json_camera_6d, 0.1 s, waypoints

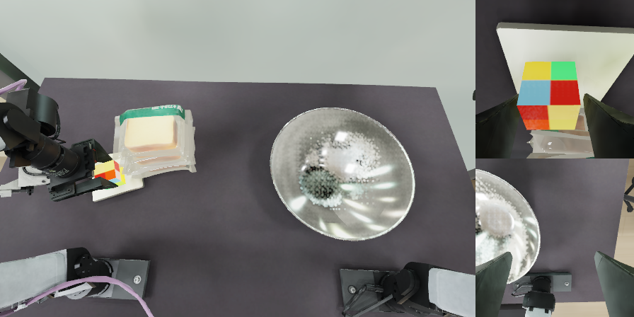R 376 -93 307, 6 -6 100, 100 5 -5, 87. L -315 37 558, 3 38 92, -33 -87 37, 66. Camera 561, -2 -39 -92
{"right": {"position": [0.376, -0.093, 0.307], "rotation": [0.043, -0.997, -0.059, 0.997, 0.046, -0.055], "gripper": 0.087}, "left": {"position": [-0.315, 0.037, 0.558], "rotation": [-0.944, 0.316, -0.096, -0.328, -0.868, 0.373], "gripper": 0.066}}

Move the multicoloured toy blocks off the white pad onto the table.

{"right": {"position": [0.376, -0.093, 0.307], "rotation": [0.043, -0.997, -0.060, 0.997, 0.046, -0.055], "gripper": 0.087}, "left": {"position": [-0.315, 0.036, 0.558], "rotation": [-0.946, 0.312, -0.085, -0.321, -0.872, 0.370], "gripper": 0.004}}
